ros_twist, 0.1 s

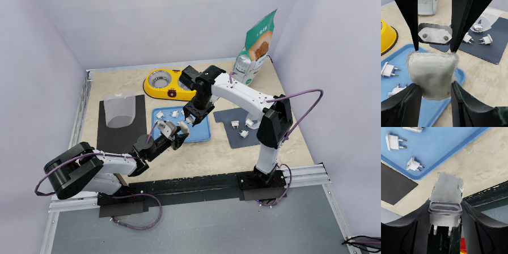R 240 -20 176, 7 16 -98, -71 -69 -16, 39. L 212 15 139, 60 -80 -2, -80 -60 0, 34. Camera -190 12 889, 49 -3 -87, -10 -99 -2

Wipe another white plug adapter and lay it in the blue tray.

right_twist: {linear: {x: 0.005, y: -0.004, z: 0.002}, angular: {x: 0.00, y: 0.00, z: 0.00}}
right_gripper: {position: 0.000}
left_twist: {linear: {x: 0.000, y: 0.000, z: 0.000}, angular: {x: 0.00, y: 0.00, z: 0.00}}
left_gripper: {position: 0.000}
